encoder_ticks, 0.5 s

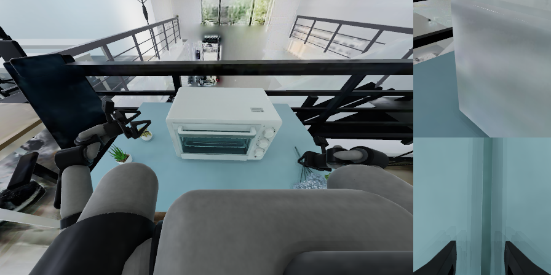R joints 28 38 44 -128 64 81 6, 384 -409 23, 48 5 -88, -21 -96 -17, 31. L joints 25 34 52 -128 42 27 -69, 471 333 238, 71 -70 -9, -70 -71 0, 90. Torso joints 593. Base. Camera 60 62 555, 68 1 -73, 0 -100 -1
2362,2479,2554,588,2776,2968,2119,31,2328,2432,2634,596,2521,2356,1265,90,593,0,0,2048

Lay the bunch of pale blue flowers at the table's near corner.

2290,2471,2596,587,2960,3064,2266,90,2329,2432,2630,600,2521,2350,1265,90,595,0,0,2048
